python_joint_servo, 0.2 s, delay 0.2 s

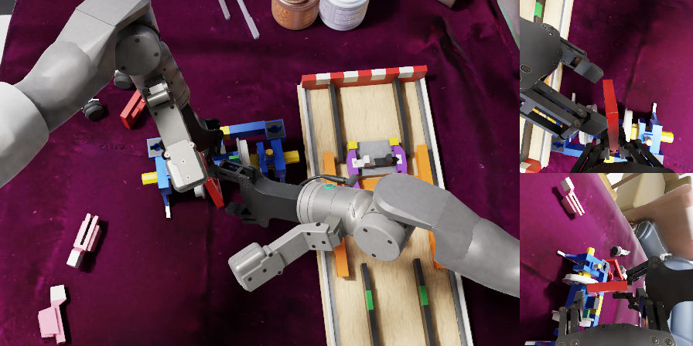R joints 73 45 -94 -110 2 6 21, 398 75 210, 27 79 -55, 51 37 78, 63. L joints -107 22 131 -66 -39 -44 -70, 443 109 184, -29 -28 -91, -38 91 -15, 11. Camera 126 13 1113, 32 2 -95, 6 -100 0
right.servo_j([1.271, 0.784, -1.644, -1.916, 0.029, 0.096, 0.360])
right.gripper.move(0.063)
left.servo_j([-1.860, 0.392, 2.285, -1.146, -0.684, -0.767, -1.217])
left.gripper.move(0.011)

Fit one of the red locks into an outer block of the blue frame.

right.servo_j([1.258, 0.743, -1.651, -1.884, 0.022, 0.108, 0.350])
right.gripper.move(0.064)
left.gripper.move(0.000)
